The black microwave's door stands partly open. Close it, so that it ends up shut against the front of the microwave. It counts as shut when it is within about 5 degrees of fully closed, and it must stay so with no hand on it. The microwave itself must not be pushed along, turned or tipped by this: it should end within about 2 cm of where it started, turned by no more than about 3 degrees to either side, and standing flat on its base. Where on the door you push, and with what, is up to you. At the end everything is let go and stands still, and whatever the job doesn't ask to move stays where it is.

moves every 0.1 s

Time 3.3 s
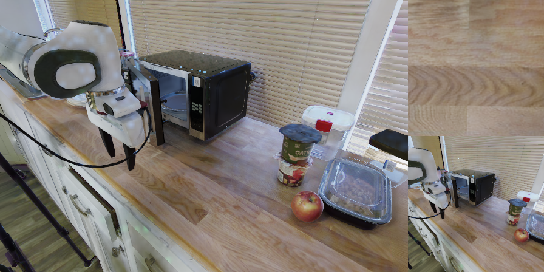C531 R443599380499600505576504436084e377483290

R498493508501500499460
R497487516503500498460
R494477529506500495460
R492473535507500493460
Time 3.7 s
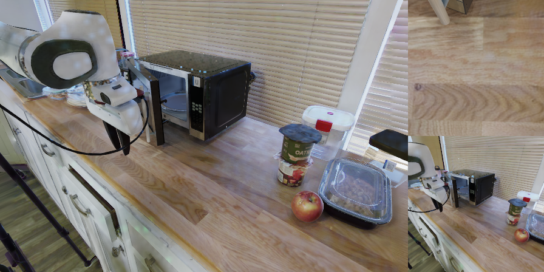C531 R442592388504599511577504436027e376483290

R491471541508501492464
R492471542508501491482
R495477537507500492500
R496482532506500494500
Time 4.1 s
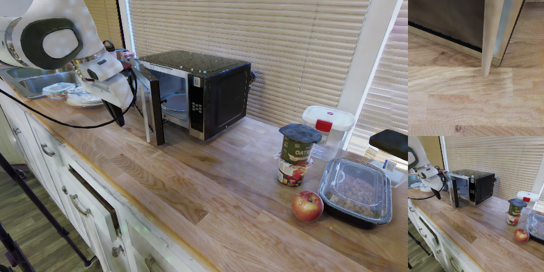C531 R438581405515596522577502436000e374483290

R498484531506501495500
R499484532506501494500
R498485532505500494500
R500486532505500494500
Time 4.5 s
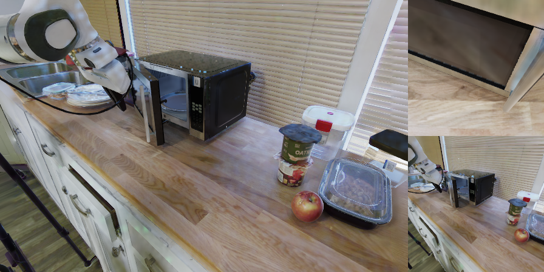C531 R438574418523592530577502436000e375483294

R503486533506500494500
R505487534506501494500
R505489533506501495500
R509490534506500494500
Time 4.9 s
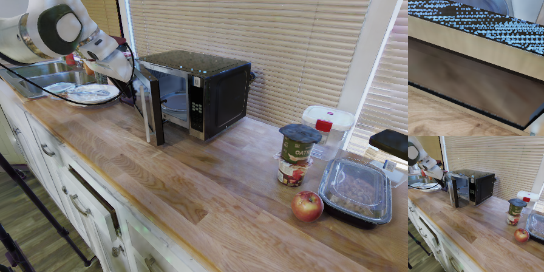C531 R439569432530587538577501436000e379483301

R513491533506500494500
R513494526504501495500
R514497522503501497500
R516497520503500497500
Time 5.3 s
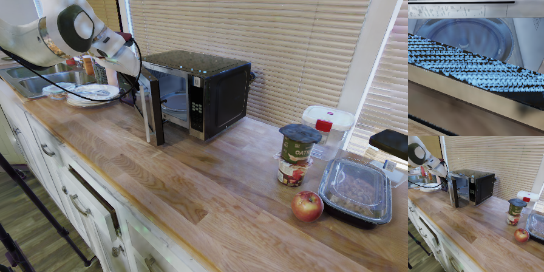C531 R445566443536583543576500435000e385485308

R520498519
R521500519
R523499521
R524499522
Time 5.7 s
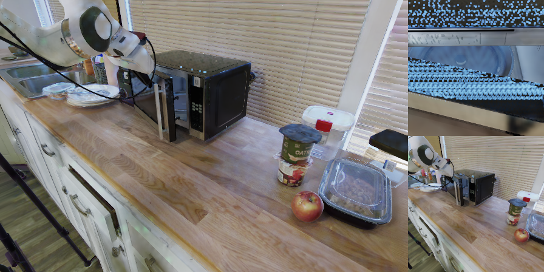C531 R454567450537582544576501436000e392488314

R523499522
R521499520
R516499516
R513498513
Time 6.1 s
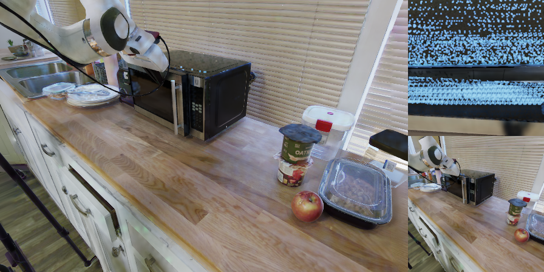C531 R462567458537582544576501436000e399491321

R508499509
R506499507
R504499505
R504499504
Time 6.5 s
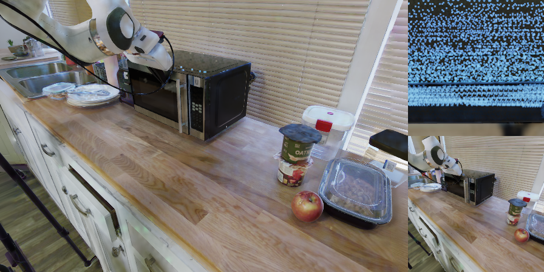C531 R465567460537582544576501436000e401493323

R503499504
R503499504
R500499500
R496498496
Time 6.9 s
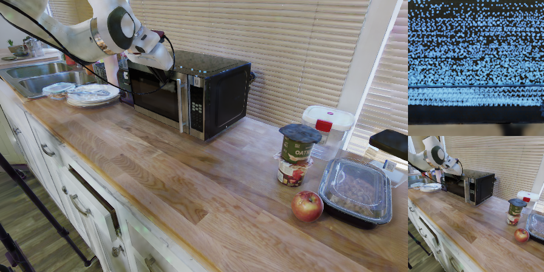C531 R465567460537582544576500436000e400493322

R488492486500500500540
R480486476500500500540
R484488481500500500540
R484487480500500500540
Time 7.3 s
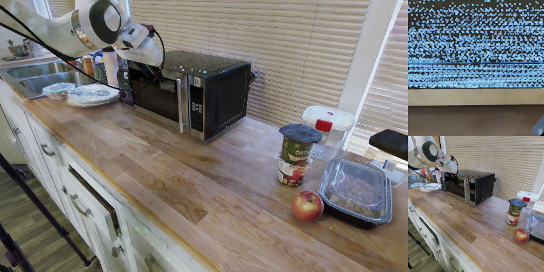C531 R459562453537582544576500435055e394488315

R482484479500500501538
R481477477500500500521
R484479481499500500506
R494493493
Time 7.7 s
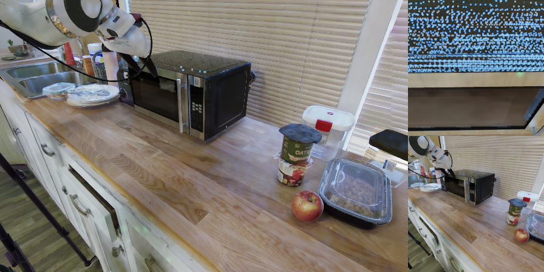C531 R452554445537582543576500435084e386485308

hold
hold
hold
hold
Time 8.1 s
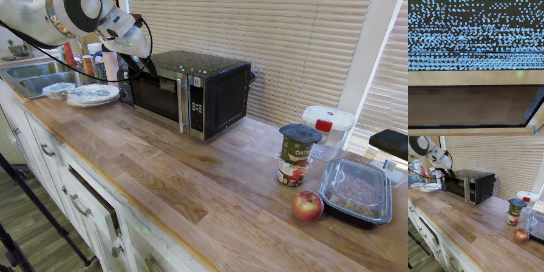C531 R452554445537582543576500435084e386485308

hold
hold
hold
hold
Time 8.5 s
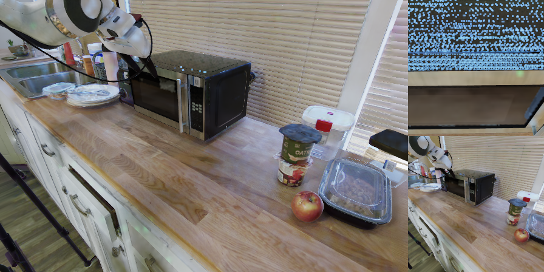C531 R452554445537582543576500435084e386485308

hold
hold
hold
hold
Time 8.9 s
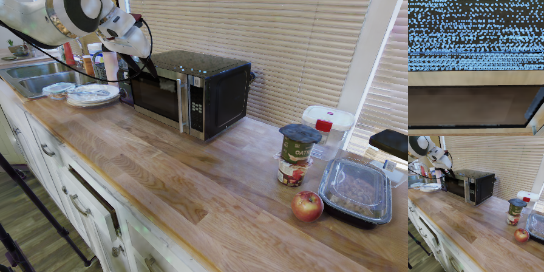C531 R452554445537582543576500435084e386485308

hold
hold
hold
hold
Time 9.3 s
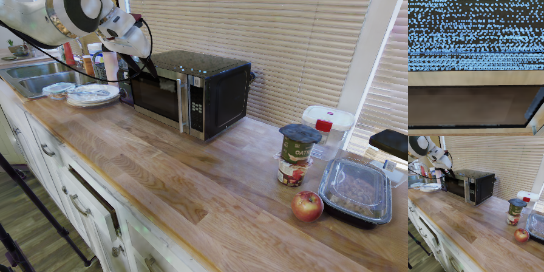C531 R452554445537582543576500435084e386485308

done
